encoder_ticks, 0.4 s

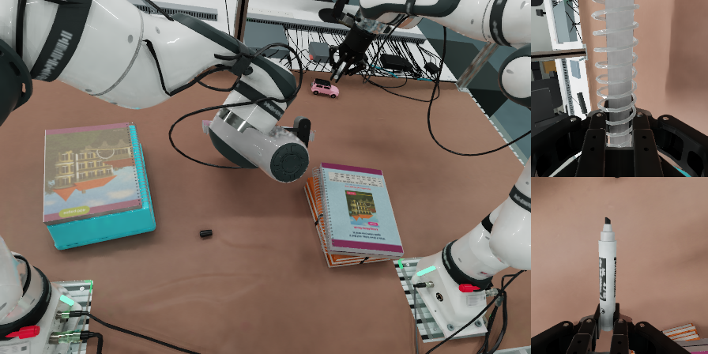R joints 35 20 -20 -96 21 114 31, 608 -279 254, -5 20 -98, -41 -90 -16, 16. L joints -54 6 -14 -128 75 129 -29, 353 22 250, 79 -5 -61, -61 5 -79, 20. Camera -251 201 865, 58 -23 -78, -14 -97 18
2445,2279,1824,959,2284,3345,2405,16,1432,2112,1886,593,2896,3516,1718,20

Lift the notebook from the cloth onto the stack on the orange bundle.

2438,2236,1755,981,2187,3246,2570,0,1439,2086,1876,581,2903,3520,1721,0
